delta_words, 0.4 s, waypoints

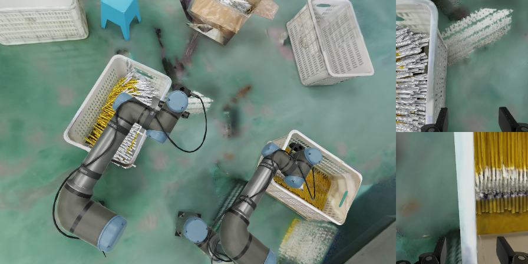R 717 1217 150, 1 100 -1, 84 -1 -54, 60. L 124 1078 369, 8 97 22, 94 0 -35, 59. Camera 1503, 21 95 24, 98 -22 0

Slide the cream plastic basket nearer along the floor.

R down 23 tipaway 0 close 1 L right 0 tipaway 0 close 1
